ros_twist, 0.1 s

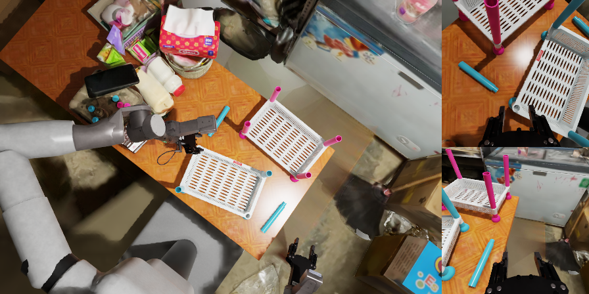R 364 -282 131, 84 19 -50, 22 -97 0, 47. L 426 190 136, 25 -41 -88, -72 -68 11, 43. Camera 346 38 1150, 11 8 -99, 60 -80 0

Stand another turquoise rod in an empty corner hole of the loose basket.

right_twist: {linear: {x: 0.000, y: 0.000, z: 0.000}, angular: {x: 0.00, y: 0.00, z: 0.00}}
right_gripper: {position: 0.047}
left_twist: {linear: {x: 0.018, y: -0.011, z: -0.009}, angular: {x: 0.09, y: 0.10, z: 0.17}}
left_gripper: {position: 0.042}
